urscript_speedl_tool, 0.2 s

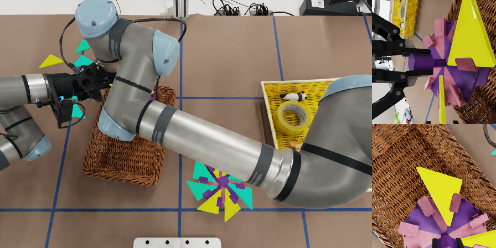R -163 653 338, 0 100 0, -67 0 74, 27. L -239 659 388, 77 50 41, -44 87 -24, 30. Camera 812, 1 94 35, 100 -1 0

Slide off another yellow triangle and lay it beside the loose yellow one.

speedl(in_tool([-0.002, 0.000, 0.002, 0.00, 0.00, 0.00]), a=5) # right
rq_move(255) # right
speedl(in_tool([0.000, 0.001, 0.002, 0.00, 0.00, 0.00]), a=5) # left
rq_move(177) # left
